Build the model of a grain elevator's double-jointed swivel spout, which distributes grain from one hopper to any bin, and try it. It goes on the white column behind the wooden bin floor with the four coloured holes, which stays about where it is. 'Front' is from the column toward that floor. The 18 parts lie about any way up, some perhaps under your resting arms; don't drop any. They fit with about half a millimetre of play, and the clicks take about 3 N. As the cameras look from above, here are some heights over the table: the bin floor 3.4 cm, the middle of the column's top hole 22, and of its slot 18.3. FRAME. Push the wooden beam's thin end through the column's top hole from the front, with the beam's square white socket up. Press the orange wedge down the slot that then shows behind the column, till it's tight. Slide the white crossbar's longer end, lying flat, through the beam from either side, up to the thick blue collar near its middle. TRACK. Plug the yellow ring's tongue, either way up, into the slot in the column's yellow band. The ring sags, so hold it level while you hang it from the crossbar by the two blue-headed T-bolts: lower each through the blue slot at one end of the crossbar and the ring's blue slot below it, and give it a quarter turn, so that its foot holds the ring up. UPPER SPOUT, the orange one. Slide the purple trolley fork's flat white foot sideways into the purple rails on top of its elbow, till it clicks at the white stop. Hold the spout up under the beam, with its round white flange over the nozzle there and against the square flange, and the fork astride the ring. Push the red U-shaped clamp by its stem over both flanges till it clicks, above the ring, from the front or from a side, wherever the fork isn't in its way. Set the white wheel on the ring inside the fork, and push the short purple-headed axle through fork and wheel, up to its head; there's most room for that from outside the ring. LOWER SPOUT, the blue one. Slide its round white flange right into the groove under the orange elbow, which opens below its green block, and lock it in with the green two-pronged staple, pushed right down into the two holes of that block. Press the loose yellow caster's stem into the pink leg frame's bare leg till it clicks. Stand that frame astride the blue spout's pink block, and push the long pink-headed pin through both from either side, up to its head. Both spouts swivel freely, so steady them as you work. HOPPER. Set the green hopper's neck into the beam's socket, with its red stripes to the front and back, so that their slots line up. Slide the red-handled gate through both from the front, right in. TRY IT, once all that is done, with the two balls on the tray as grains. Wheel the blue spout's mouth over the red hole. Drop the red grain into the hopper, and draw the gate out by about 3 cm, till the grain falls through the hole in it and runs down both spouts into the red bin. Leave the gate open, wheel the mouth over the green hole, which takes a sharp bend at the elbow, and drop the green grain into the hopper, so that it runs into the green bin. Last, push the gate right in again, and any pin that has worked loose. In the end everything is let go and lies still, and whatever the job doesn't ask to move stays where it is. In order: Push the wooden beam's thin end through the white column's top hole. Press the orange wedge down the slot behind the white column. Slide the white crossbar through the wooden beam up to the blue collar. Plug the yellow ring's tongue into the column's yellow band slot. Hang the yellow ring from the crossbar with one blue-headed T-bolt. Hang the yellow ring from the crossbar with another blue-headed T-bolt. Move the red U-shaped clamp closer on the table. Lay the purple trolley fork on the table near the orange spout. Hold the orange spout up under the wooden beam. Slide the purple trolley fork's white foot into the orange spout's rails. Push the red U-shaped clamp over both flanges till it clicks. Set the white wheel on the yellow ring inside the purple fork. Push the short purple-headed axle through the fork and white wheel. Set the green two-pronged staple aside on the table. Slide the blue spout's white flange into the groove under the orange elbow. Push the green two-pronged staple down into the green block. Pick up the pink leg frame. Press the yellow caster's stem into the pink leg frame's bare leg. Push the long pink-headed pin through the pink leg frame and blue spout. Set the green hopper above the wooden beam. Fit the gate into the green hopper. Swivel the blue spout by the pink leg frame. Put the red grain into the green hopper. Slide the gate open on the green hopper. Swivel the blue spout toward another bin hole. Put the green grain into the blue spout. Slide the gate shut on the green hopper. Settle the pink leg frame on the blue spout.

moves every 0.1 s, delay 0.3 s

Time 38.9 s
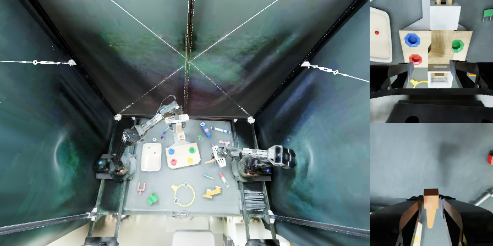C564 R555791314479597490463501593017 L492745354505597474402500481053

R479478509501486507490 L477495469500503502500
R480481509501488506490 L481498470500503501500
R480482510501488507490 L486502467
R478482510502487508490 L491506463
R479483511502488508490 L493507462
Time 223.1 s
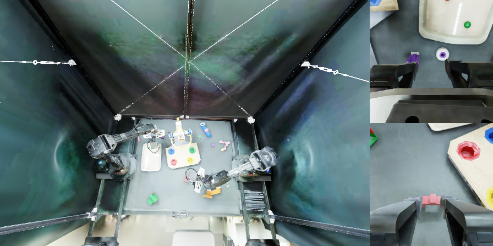C564 R513784280435574520471500404021 L450788358499600504599500512040

L505499507498501499500
L506499507
L504497505
L503496503
L502495503
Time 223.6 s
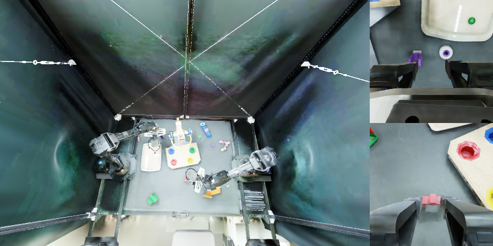C564 R513784280435574520471500404021 L451789360499600501599500510040

L502496502
L502495502
L502495502
L502496502
L501497501
L501497501
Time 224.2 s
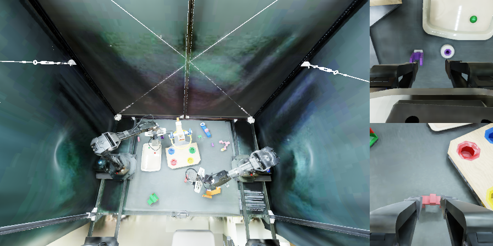C564 R513784280435574520471500404021 L452789361500600501599500510040

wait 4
L501493501
L503489503499501500500
L510498507
L516509511
L515526508499499500500
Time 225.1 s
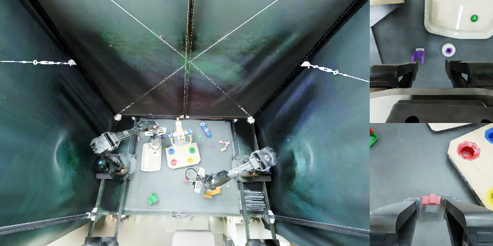C564 R513784280435574520471500404021 L453787362501600500600499510040

L512532505
L509531503
L504525500
L500523497
L499522495
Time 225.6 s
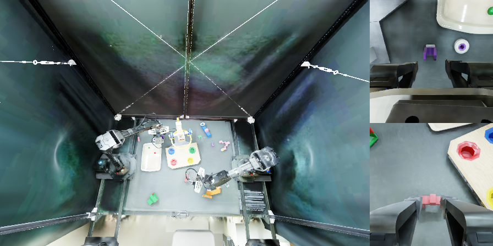C564 R513784280435574520471500404021 L458792366502600500599498510040

L498521495
L497519494
L496517495
L496516495
L496517494
